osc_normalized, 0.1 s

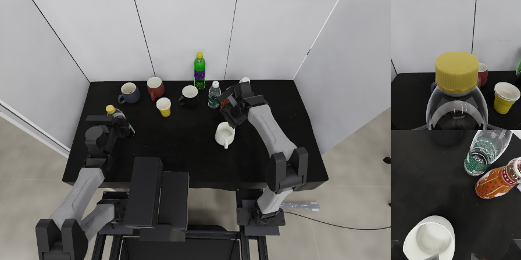R 386 -206 123, 40 25 -88, 67 -73 9, 46. L 362 299 176, 98 -2 -18, -2 -100 0, 58. Camera -95 -45 934, 48 2 -88, 1 -100 -2

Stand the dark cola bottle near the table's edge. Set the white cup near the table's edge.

[0.003, 0.002, -0.042, 0.000, 0.000, 0.000, -0.24, 0.000, 0.000, 0.000, 0.000, 0.000, 0.000, 0.54]
